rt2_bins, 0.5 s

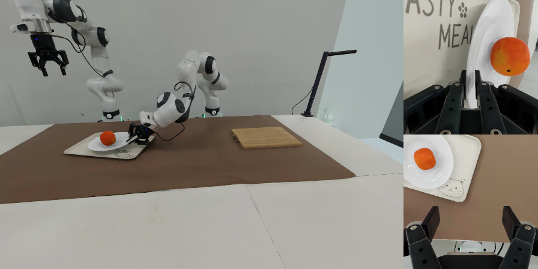R 533 -413 365, 1 6 -100, 2 -100 -6, 77. L 592 -115 38, -21 -79 -58, -15 -56 82, 13. Camera 1493 172 453, -91 9 -40, 10 99 -1

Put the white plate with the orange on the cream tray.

0 130 127 72 159 125 113 87 133 151 142 135 126 127 179
